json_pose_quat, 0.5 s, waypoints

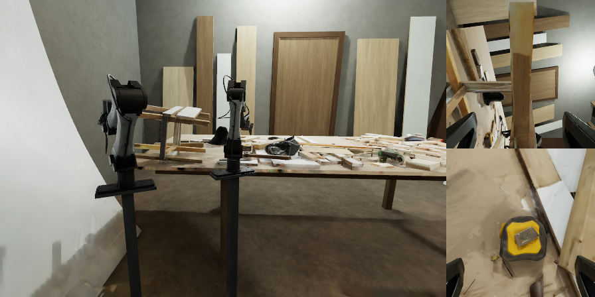R 424 -525 130, 45 -46 -77, -70 -71 1, 98. L 316 191 256, 88 -46 9, -13 -5 99, 74. Camera -889 233 333, 89 -41 -20, -42 -91 1
{"right": {"position": [0.424, -0.525, 0.130], "rotation": [0.134, 0.871, -0.355, 0.312], "gripper": 0.098}, "left": {"position": [0.316, 0.191, 0.256], "rotation": [0.610, 0.594, 0.317, 0.417], "gripper": 0.074}}

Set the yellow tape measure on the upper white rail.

{"right": {"position": [0.446, -0.557, 0.036], "rotation": [0.164, 0.838, -0.348, 0.388]}, "left": {"position": [0.316, 0.191, 0.257], "rotation": [0.610, 0.594, 0.317, 0.418], "gripper": 0.075}}
